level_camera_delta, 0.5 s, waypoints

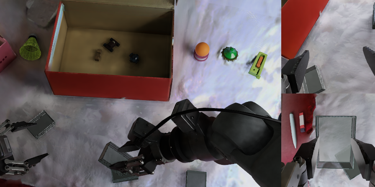R -49 804 223, -70 71 5, 33 26 91, 43. L -224 821 270, 65 61 46, 41 24 -88, 69. Camera 975, 0 91 42, 100 0 0

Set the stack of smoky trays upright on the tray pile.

R524542509519452452489 L445549556452460527493
